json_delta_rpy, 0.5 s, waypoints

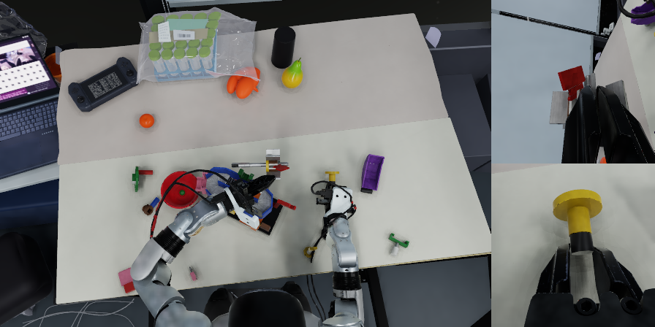R 374 -207 20, 89 -7 -44, -9 -100 -3, 16. L 345 -25 182, 46 -89 0, -18 -9 -98, 3. Camera 64 33 1021, 36 0 -93, -1 -100 -1

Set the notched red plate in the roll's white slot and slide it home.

{"right": {"position": {"x": 0.0, "y": 5.0, "z": -1.0}, "rotation": {"roll": -0.8, "pitch": 0.1, "yaw": 1.1}, "grip": 0.00}, "left": {"position": {"x": 0.0, "y": -0.1, "z": 0.0}, "rotation": {"roll": 0.1, "pitch": 0.0, "yaw": 0.0}, "grip": 0.00}}
